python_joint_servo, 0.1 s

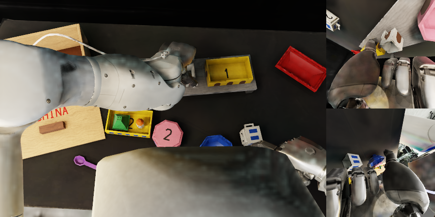R joints 148 -101 -89 117 -111 -6 17, 255 -217 63, -12 49 -86, -97 -23 0, 65, tips -63 -52 202, -61 -129 203, -28 -75 100, -8 -78 93, 10 -86 82. L joints 108 -10 -47 83 -46 -23 -31, 511 -22 78, 5 -24 -97, 99 15 2, 64, tips -55 60 198, -54 136 199, -26 77 97, -6 79 93, 13 86 84. Camera 175 37 783, 30 2 -96, 6 -100 0
right.servo_j([2.576, -1.767, -1.555, 2.034, -1.929, -0.101, 0.305])
right.gripper.move(0.065)
right.move_thumb(-0.063, -0.052, 0.202)
right.move_index(-0.061, -0.129, 0.203)
right.move_middle(-0.028, -0.075, 0.100)
right.move_ring(-0.008, -0.078, 0.093)
right.move_little(0.010, -0.086, 0.082)
left.servo_j([1.892, -0.176, -0.827, 1.444, -0.803, -0.395, -0.549])
left.gripper.move(0.064)
left.move_thumb(-0.055, 0.060, 0.198)
left.move_index(-0.054, 0.136, 0.199)
left.move_middle(-0.026, 0.077, 0.097)
left.move_ring(-0.006, 0.079, 0.093)
left.move_little(0.013, 0.086, 0.084)

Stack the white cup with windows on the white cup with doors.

right.servo_j([2.343, -1.806, -1.232, 2.112, -1.911, -0.003, 0.318])
right.gripper.move(0.068)
left.servo_j([1.957, -0.211, -0.856, 1.519, -0.782, -0.440, -0.487])
left.gripper.move(0.068)
